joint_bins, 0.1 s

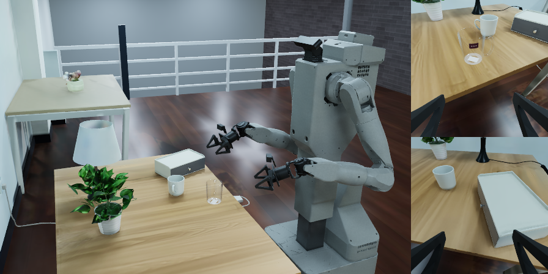R joints 8 -4 7 122 -2 -45 1, 567 -152 121, 91 14 -38, 16 -99 1, 90. L joints -17 21 6 -123 13 37 24, 512 236 102, 82 -42 -39, -45 -89 0, 89. Torso joints -380. Camera 1333 1674 912, -35 -87 -34, -93 37 0

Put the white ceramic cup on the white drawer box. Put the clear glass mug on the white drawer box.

121 128 131 122 128 127 128 253 133 134 126 132 133 128 132 253 128
